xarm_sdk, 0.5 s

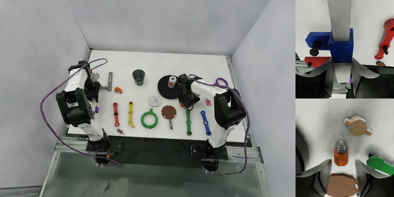R 289 -169 33, 12 -22 -97, -83 -55 2, 45. L 250 393 105, 0 1 -100, 12 -99 -1, 28. Camera -159 42 930, 47 3 -88, 6 -100 0
right.set_servo_cartesian([289.1, -169.0, 32.9, 178.8, -14.2, -56.0])
right.set_gripper_position(402)
left.set_servo_cartesian([249.8, 393.4, 104.9, -179.5, 0.1, 6.7])
left.set_gripper_position(250)

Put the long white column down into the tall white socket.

right.set_servo_cartesian([282.4, -216.5, 119.6, 182.7, -20.8, -40.7])
right.set_gripper_position(411)
left.set_servo_cartesian([281.5, 296.8, 176.6, -181.8, -17.4, 7.4])
left.set_gripper_position(0)
